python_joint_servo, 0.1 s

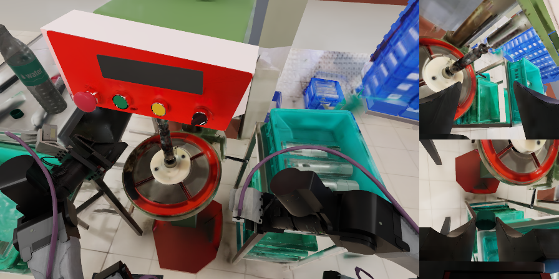R joints 65 72 88 -63 0 -27, 146 -45 293, 31 62 -72, 94 -9 32, 29. L joints 33 47 57 -18 50 -41, 274 315 360, 95 -29 -9, -14 -67 73, 80. Camera -48 70 805, 64 -1 -77, 2 -100 3
right.servo_j([1.126, 1.258, 1.540, -1.097, 0.008, -0.470])
right.gripper.move(0.029)
left.servo_j([0.583, 0.827, 0.999, -0.306, 0.867, -0.722])
left.gripper.move(0.080)

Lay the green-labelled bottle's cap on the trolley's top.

right.servo_j([1.121, 1.134, 1.291, -0.698, -0.058, -0.271])
right.gripper.move(0.000)
left.servo_j([0.416, 0.744, 0.817, -0.264, 0.947, -1.063])
